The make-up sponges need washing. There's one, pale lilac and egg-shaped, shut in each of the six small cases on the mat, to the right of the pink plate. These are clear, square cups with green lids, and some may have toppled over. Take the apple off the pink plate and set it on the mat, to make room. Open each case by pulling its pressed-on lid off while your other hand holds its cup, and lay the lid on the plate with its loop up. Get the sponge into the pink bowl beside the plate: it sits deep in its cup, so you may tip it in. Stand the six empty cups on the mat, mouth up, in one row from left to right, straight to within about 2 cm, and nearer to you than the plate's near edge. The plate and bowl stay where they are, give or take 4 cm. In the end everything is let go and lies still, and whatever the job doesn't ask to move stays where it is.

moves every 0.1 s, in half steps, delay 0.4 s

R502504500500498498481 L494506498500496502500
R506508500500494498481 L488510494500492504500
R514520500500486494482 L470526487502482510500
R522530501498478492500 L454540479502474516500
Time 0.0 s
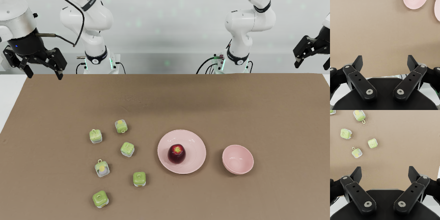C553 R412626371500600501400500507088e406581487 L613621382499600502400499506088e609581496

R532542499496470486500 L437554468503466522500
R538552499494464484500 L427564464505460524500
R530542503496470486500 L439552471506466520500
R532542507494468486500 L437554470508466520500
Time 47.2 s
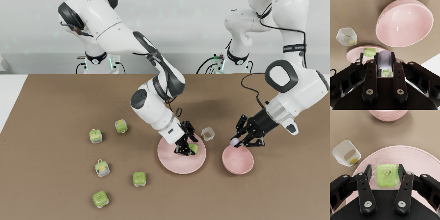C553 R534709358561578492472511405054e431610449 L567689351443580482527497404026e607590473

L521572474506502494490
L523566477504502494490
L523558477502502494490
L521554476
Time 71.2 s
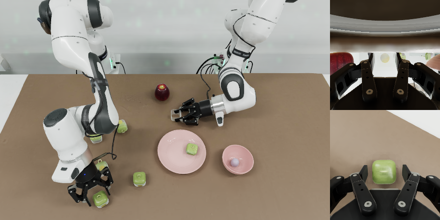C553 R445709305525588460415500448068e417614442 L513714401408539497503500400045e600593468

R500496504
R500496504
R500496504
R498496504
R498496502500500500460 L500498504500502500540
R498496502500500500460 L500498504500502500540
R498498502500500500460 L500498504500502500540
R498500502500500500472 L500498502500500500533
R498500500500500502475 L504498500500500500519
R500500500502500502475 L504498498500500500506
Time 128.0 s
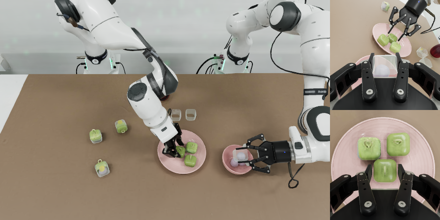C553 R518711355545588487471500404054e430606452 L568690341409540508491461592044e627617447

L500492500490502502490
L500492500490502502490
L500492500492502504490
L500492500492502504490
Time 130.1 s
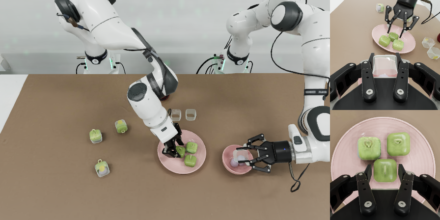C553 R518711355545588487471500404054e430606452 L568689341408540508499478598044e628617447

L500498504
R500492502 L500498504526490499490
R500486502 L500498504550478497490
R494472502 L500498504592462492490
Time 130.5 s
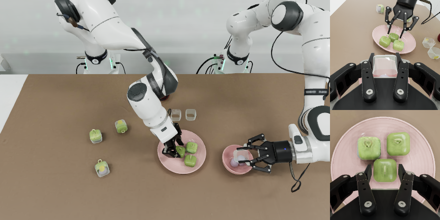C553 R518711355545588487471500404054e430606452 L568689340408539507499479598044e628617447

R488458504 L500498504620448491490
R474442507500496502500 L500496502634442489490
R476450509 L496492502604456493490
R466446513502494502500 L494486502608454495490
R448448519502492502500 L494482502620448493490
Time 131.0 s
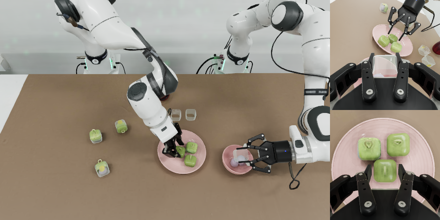C553 R518710354545588487471500404054e429605452 L568689341408539507488455588044e628617447

R431446522502488502500 L496480500632442493490
R441460521502490502500 L498476500602456494490
R431466522502490504514 L496476500604454495490
R423472526502488504514 L496474500612452493490
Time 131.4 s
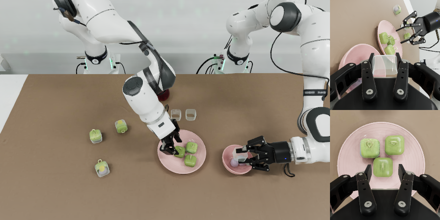C553 R515703354545588487474500404054e427602455 L568692341409540508467416544044e627618446

R437480524500490502513 L496476500594458494490
R425484524500488502500 L496476500582464496490
R417486528500486502500 L496474500576466498490
R431488524502488502500 L496474500560472499490
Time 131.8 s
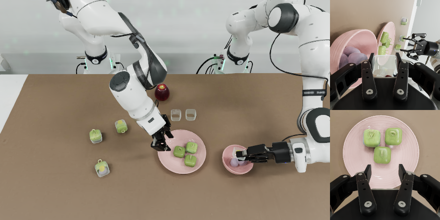C553 R506697356546588490479500402061e422597458 L569692341409540508459410483044e625618446

R423488524502486502500 L494476510542480499490
R417490526502486502500 L490478520528486501490
R431490522500488502500 L489478522520490502490
R423490524500488502500 L483482546524486501490
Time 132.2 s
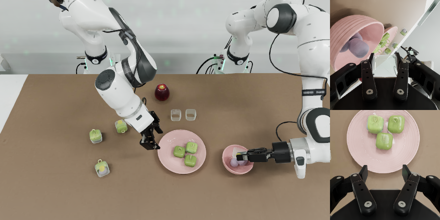C553 R496696358546589493486500401068e418594461 L568692341409540508463428441044e624617446

R419490526500486502500 L478486565532482501490
R431490524500488502500 L478486563528482499490
R425490522500488502500 L476488575532478499490
R421488522500486502500 L476488585536474497490
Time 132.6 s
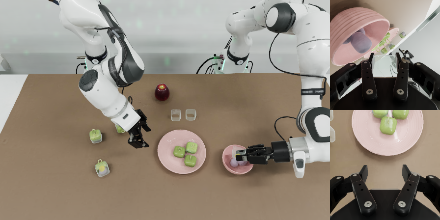C553 R485695360546589497493500400068e414591464 L568692342409540508466437430044e623616447

R431488520502488500500 L478488577532474497490
R423488520502488500500 L478490585534474497490
R415488522500486500500 L476490589536472497490
R426490518500488500500 L480490578534474499490
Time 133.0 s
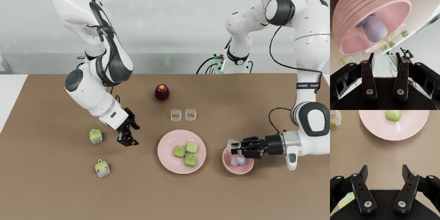C553 R474696362546589500500500400068e411589467 L564693351408539508470447421044e621610451

R419490520500488500500 L478490581534472499490
R417488522500488502500 L478490585536470499490
R427488520500490502500 L480488574532474499490
R423490520500488500500 L478488579534472499490
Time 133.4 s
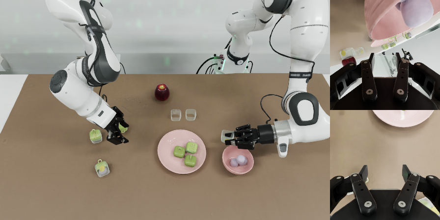C553 R464695365546589504508500400068e408588469 L561695362408539507477461411044e619602458

R417492520500488500500 L478488583536472499490
R428492518500488500500 L480486572532474499490
R428496516500490500500 L478492575530474501490
R430496516500490500500 L476496577528476501490
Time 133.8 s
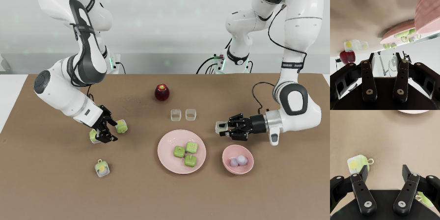C553 R453696367546589507514500401068e406587471 L557697374408539504485475404044e616596465

R438498516500492502500 L476498571524478501490
R448498515500494502500 L478504565518482500490
R458496513 L481504556512484500490
R466496511502496504500 L483502546508486500490
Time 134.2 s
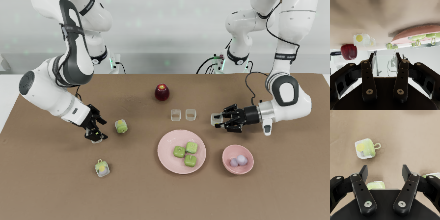C553 R442696369546588510521500402068e403587471 L554698385408539503493490401044e614591471

R470494511 L485500536504488502490
R472494509502496504500 L485496528502490502490
R472494507 L488492520500490502490
R474494505 L490490514500492502490
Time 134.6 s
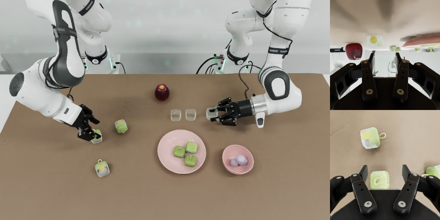C553 R436697370547588511524499403068e402587471 L551702395408540502498498400044e612589476

R474496505 L490488510498492502490
R476496505 L492488510498492502490
R476496505 L490488510498492502490
R476496505 L490488510498492502490
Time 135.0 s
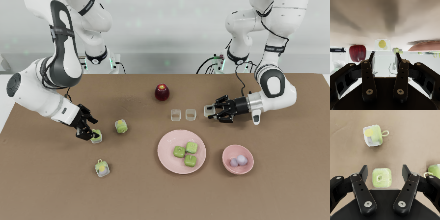C553 R434697371547587512525500403068e401587472 L550705400408540502499501400044e611588477

R478496505 L492484504498492502490
R480496506 L494482500498492502490
R482496506 L494480496496490502490
R482496506 L494478494496490502490
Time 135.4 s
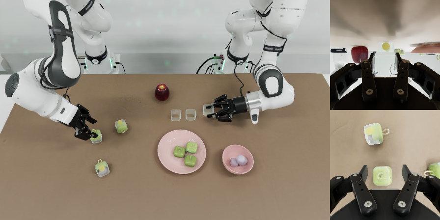C553 R433698371547587512525499403068e401587472 L549707402408540502499501400044e611588477

R484496506 L494478494498492502490
R488496504 L494478496498492502490
R496496502 L494478494498492502490
L494478494498492502490
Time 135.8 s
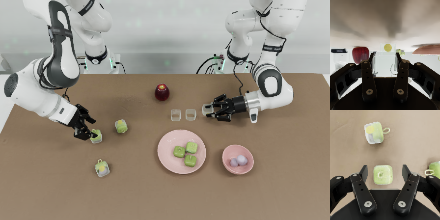C553 R432698371547587512525500403068e401587472 L549707403408539502499501400044e611588477

L494478494498492502490
L494478494498492502490
L494478494498492502490
L496480498498494500490
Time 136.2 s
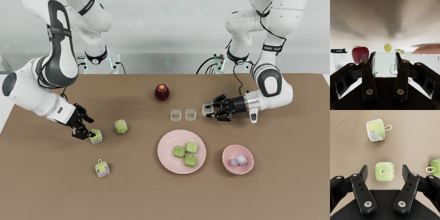C553 R430697371546588512526500403068e401587472 L549707403408539501499501400044e611588477

L500486500
L504492500
L506496498
L506500496
L504502496
